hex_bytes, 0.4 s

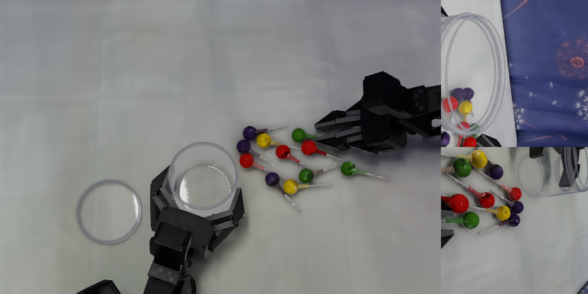R 170 840 277, -74 67 3, 4 -1 100, 16. L -20 811 201, 32 18 93, 94 0 -33, 99. Camera 862, 0 96 29, 100 0 0

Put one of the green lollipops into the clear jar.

7F88077FA7FC8027FBE10800800800800800800412
